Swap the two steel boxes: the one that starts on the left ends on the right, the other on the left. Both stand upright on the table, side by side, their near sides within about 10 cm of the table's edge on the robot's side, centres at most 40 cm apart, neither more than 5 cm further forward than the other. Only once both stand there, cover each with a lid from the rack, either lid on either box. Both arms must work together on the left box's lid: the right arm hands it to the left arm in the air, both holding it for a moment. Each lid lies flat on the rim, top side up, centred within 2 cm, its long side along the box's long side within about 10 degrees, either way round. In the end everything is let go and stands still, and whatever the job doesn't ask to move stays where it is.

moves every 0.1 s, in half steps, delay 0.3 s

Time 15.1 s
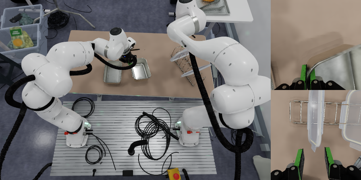C567 R581706425521598507553494415040e601630305 L495752412522598499598478497008e414636327

R528506509502506501500 L506506499
R516504505 L504504500
R513504506502504501500
R515504507
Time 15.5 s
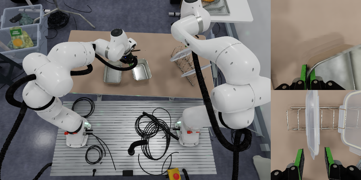C567 R587707426520598506548495413040e601630306 L495753411522598499598478497008e414636327

R517506506502504501500
R514504504
R514504504500504500500
R509502504
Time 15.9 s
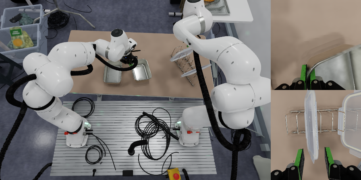C567 R590708427520598506546496411040e602630306 L496753411522598499598478497008e415636328

R505502503
R500502504
R500502504
R500502504
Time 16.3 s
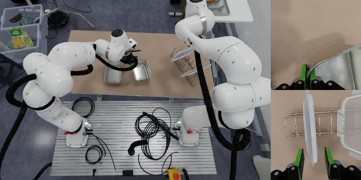C567 R591708427520598506545496411040e602630306 L496753412522598500598478497008e415636328

hold
hold
hold
hold
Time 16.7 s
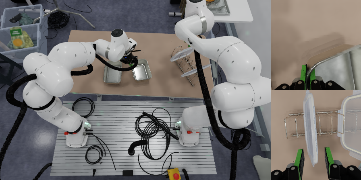C567 R591708427520598506545496411040e602630306 L496753412522598500598478497008e415637328

R504506500503500507500 L501512498
R511514502503500514500 L504524498
R520528499506498528500 L507538497
R524534499507498538500 L507542497
R529540500507498540500 L504530498
R525542502507496538500 L500518500
R508550505505496525500 L497506498499500502524
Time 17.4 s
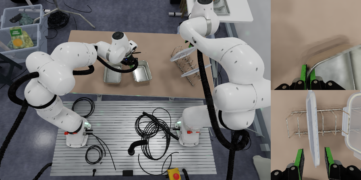C567 R595713428503600509544507411040e604630304 L497760411522598499598478497008e416637330

R500556504504498517500 L497500498499502502524
R488554507503500507500 L491474499499500502523
R492546509 L488448500498500499513
R495526504500500500460 L482428498
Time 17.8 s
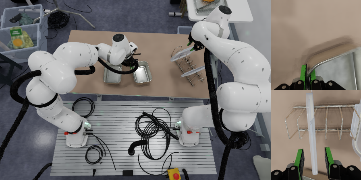C567 R598723429484598512543518412040e607630304 L497761411521598500598479497019e416638330

R496512502499500502460 L482430495
R497502501502500501463 L488450497
R498502499502498501472 L492468497
R498502499500498500482 L494480498
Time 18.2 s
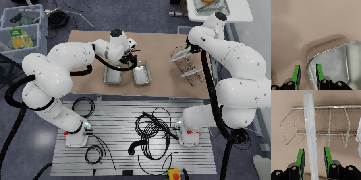C567 R597730430483598512543519412028e606630307 L494749411522598500598478498032e414635326

R496492502500500500486 L496488500
R494484506501500498486 L497494498
R490464512502500494486
R487452513501500491490
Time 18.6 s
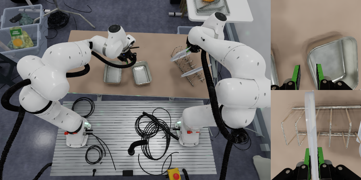C567 R597730430483598513543519412014e606630307 L493743411522598500598478498032e412634323

R487436508499502487490
R494434501496502488490
R498446499497502491490
R500456500496500495490
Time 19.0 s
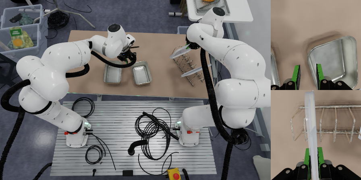C567 R594721433489598514544517412014e606630307 L493743411522598499598478497032e412634322

R501464498495500497490
R498464499495500497490
R500470500
R500480500497502498490
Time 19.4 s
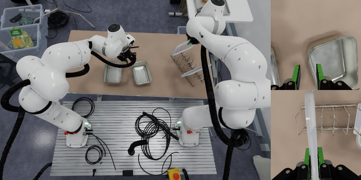C567 R594711433493599511545513411014e605630306 L493743411522598499598478497032e412634322

R502484501
R500484500
R500484500498500499490
R501484498
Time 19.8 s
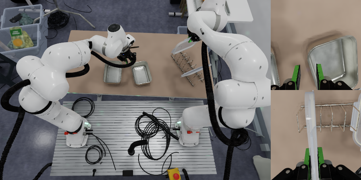C567 R594706433495599509544510411014e605630307 L493743411522598499598478497032e412634322

R500482500497500498490
R500490500
R500496500
hold
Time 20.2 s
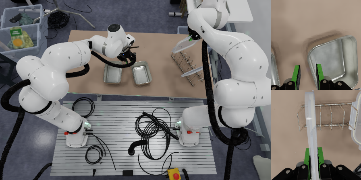C567 R594703433496600508544509411014e605630308 L493743411522598499598478497032e412634322

hold
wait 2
R492498497497504498490 L500496500502498494500
R485498497492508497490 L500492500502498489500
R468498498484516495490 L495482497505494477508
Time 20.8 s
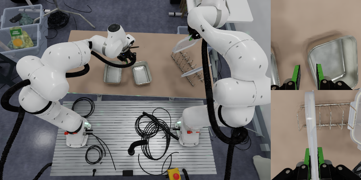C567 R594703433496600507544508411014e604630309 L493743411522598499598478497032e411634322

R458500499478522490490 L495474497506492468508
R449500498473526490490 L491472496510490463506
R447498497472528491490 L493474496508490462500
R452498497471528493490 L496472495509490461500
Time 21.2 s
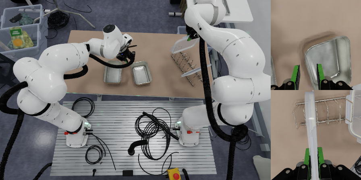C567 R588703432500600497534497406014e602631315 L493740411536593503593464501040e409633318

R449498498472526496490 L496472495509490461500
R447498497471526498490 L495470497508490462500
R450498496471528498490 L495470497508490462500
R450498496471528500490 L494470498509490461500
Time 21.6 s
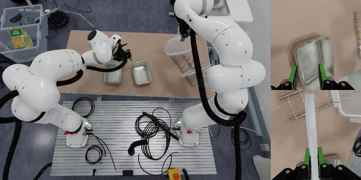C567 R577704431503597476514476404014e599634330 L492734411560579512579439505040e404631310

R449500498473526501490 L494472494509490461500
R453500496472526503490 L495470497509490461500
R452502497471528505490 L494468498508490462500
R452502497470528506490 L492470497508490462500
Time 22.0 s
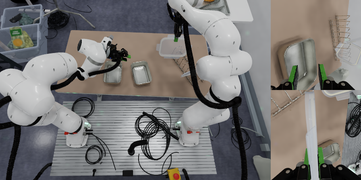C567 R567704429497590457494457410014e595641345 L491728411578559521559419507040e400631305

R453502498471528508490 L493470496508490462500
R453502496473528509490 L492470497509490461500
R453504496475528510490 L492470497509490461500
R457504496474528511490 L491472496508490462500
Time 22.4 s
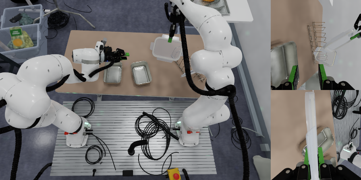C567 R557706428483579440479438424014e594648356 L490721411589534530534406505040e397631303

R456504498472528513490 L492474495507490467500
R456506498474528514490 L495482497505494477500
R457508496476528515490 L497488498504496483500
R458508494477528516490 L499494502501498491500
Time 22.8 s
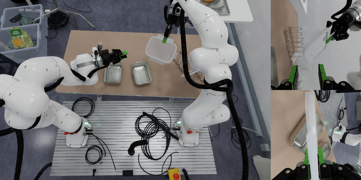C567 R548707428464564432470423443014e595652361 L488715410592507538507400501040e396631303

R460506496478528519490
R462508497480528520490
R463508495480528520490
R466508494480528520490
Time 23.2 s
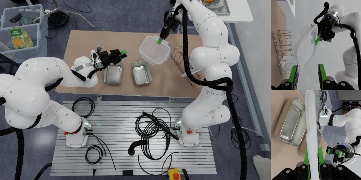C567 R541709427446549431470413461014e597653362 L488713410592500540500400500040e396631303

R467508495481528521490
R479504499489518514490
R482504498491516513490
R481500500490518515490
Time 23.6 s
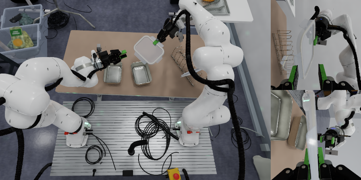C567 R533711427425527440479404483014e600651360 L488713410592500540500400500040e396631304

R482506498489520517490
R488508497493516515490
R486502500493516515490
R486502500492518516490
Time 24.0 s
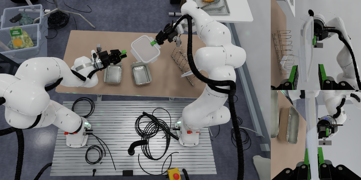C567 R530712427416515448487401492014e601649358 L488713410592500540500400500040e396631304

R491504499495512511490
R492502497496510507490
R490498501495512508490
R494500498496510507490
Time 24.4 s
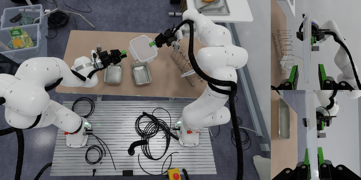C567 R528714427410504456496400498014e602648357 L488713410592500540500400500040e396631304

hold
R499496502
hold
hold
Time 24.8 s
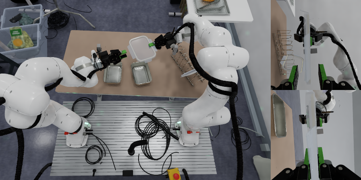C567 R526714427408500461500400500014e602647356 L488713410592500540500400500040e396631304

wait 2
L511500505
L522502510
L539502521
L544504524
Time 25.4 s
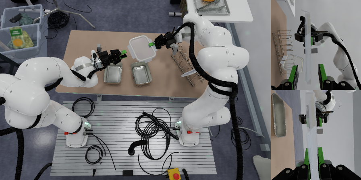C567 R526714427408500461500400500014e602647356 L488713410592500539500400500040e396631305

L539502521500500500500
L525502514
L518502512
L518502512
